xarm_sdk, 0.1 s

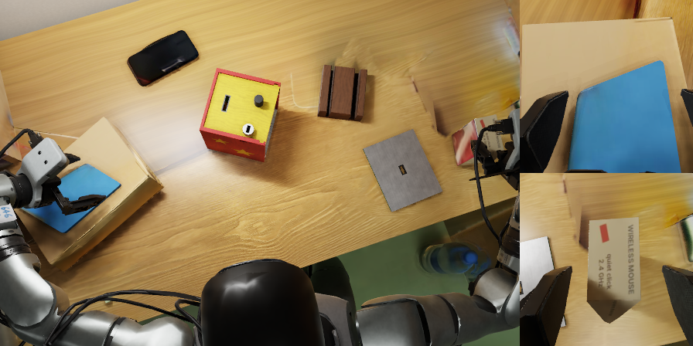R 249 -417 118, 64 -3 -77, -4 -100 1, 63. L 294 280 98, 21 -66 -72, -86 -47 18, 82. Camera 97 10 942, 19 -3 -98, -15 -99 0
right.set_servo_cartesian([248.6, -416.8, 117.6, 179.3, -39.7, -1.7])
right.set_gripper_position(657)
left.set_servo_cartesian([293.8, 280.0, 98.2, 165.7, -41.8, -51.5])
left.set_gripper_position(850)

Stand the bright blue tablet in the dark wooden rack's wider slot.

right.set_servo_cartesian([248.7, -417.1, 117.6, 179.3, -39.7, -1.7])
right.set_gripper_position(669)
left.set_servo_cartesian([292.5, 280.0, 92.6, 165.9, -42.0, -51.7])
